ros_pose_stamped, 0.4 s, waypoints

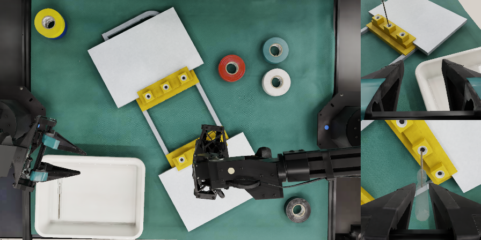R -64 -49 167, -1 1 -100, -99 11 1, 10. L -76 231 208, -29 -90 -33, -95 31 0, 39. Camera 33 20 884, -2 -2 -100, 2 -100 2
right_pose: {position: {x: -0.0641, y: -0.0488, z: 0.1666}, orientation: {x: -0.669, y: 0.744, z: 0.005, w: 0.001}}
right_gripper: {position: 0.0095}
left_pose: {position: {x: -0.0765, y: 0.2312, z: 0.2083}, orientation: {x: 0.480, y: -0.660, z: 0.342, w: 0.466}}
left_gripper: {position: 0.0394}

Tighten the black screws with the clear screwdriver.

right_pose: {position: {x: -0.0651, y: -0.0493, z: 0.1625}, orientation: {x: -0.675, y: 0.738, z: 0.000, w: -0.002}}
right_gripper: {position: 0.0000}
left_pose: {position: {x: -0.0749, y: 0.2304, z: 0.1956}, orientation: {x: 0.488, y: -0.671, z: 0.330, w: 0.451}}
left_gripper: {position: 0.0403}
